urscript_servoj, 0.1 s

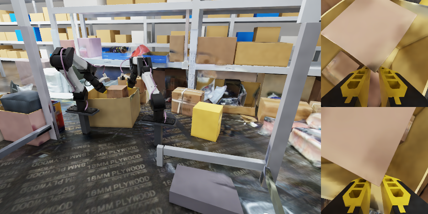R joints 38 150 145 -83 -25 -86, 359 94 250, -22 36 -91, 82 57 2, 17. L joints 11 59 27 -35 33 49, 221 222 251, 43 -46 -77, -71 -70 2, 16. Camera -907 -541 665, 89 25 -38, 28 -96 0
servoj([0.6625, 2.6094, 2.5354, -1.4517, -0.4303, -1.5089]) # right
rq_move(209) # right
servoj([0.1923, 1.0327, 0.4753, -0.6061, 0.5678, 0.8584]) # left
rq_move(211) # left

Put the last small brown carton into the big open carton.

servoj([0.7157, 2.6926, 2.5723, -1.3858, -0.5040, -1.5588]) # right
rq_move(211) # right
servoj([0.1706, 1.0971, 0.4083, -0.2922, 0.5902, 0.7932]) # left
rq_move(213) # left
